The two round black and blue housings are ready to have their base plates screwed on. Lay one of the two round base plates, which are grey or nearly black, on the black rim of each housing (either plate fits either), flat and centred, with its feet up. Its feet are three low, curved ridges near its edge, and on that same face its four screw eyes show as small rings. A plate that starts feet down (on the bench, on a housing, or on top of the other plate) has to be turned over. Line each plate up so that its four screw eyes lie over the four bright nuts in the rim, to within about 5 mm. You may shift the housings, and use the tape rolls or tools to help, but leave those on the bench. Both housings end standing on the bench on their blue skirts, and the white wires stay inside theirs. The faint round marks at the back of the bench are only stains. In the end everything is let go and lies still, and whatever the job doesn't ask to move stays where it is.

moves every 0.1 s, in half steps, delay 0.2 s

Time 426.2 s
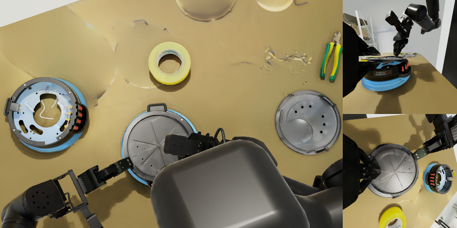C581 R506773266454589508516499599000e599714224 L470768257586524545478597490016e412694180

R500466500 L502502501501500498488
R499468502 L502500501501500498494
R498474501 L502500501500500500494
R499486502e498500493 L501500502500500500494
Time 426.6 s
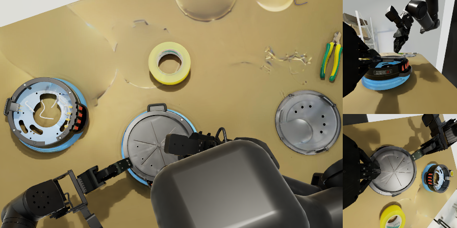C581 R506768266454589508516499599000e599714225 L470769257586524545478597490006e412694180

R499494502e499500487
hold
hold
hold
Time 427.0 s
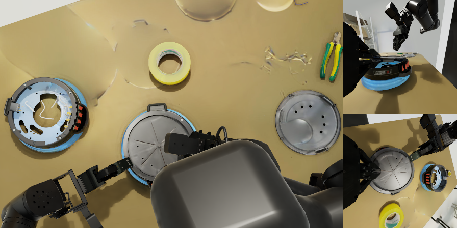C581 R506766266454588508516499599000e599714225 L470768257586524544478597490006e412695181

hold
R513498506500498500500 L500498500
R526494511
R559490526503484495500 L500488500
R583486537505470491500 L502480501
R604486553507456488514e603444571 L501454502501500496494
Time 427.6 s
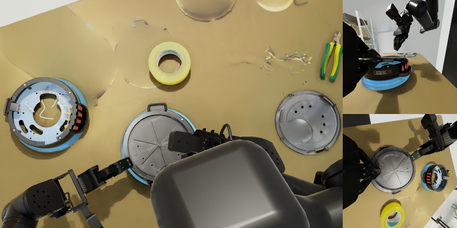C581 R510765267454589507513499599000e603712227 L470768257586524544478597490006e412694180

R610488554508446486506e607424572 L503432503
R616496554508442486507 L488410505503496488494
R617500552506442487500 L478396506504492478494
R621508551503444488509 L465424507474480464494
